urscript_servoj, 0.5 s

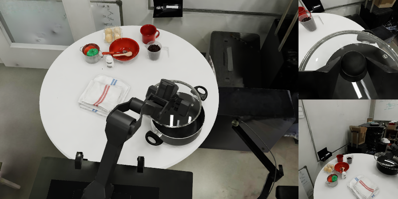R joints -23 130 70 20 0 0, 501 -217 191, 70 -31 -65, -40 -92 1, 41. Camera -208 -197 1266, 54 6 -84, 12 -99 0
servoj([-0.4062, 2.2770, 1.2172, 0.3525, 0.0051, -0.0048])
rq_move(133)

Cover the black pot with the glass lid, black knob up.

servoj([-0.4637, 2.2314, 1.1257, 0.3985, 0.0007, -0.0082])
rq_move(255)
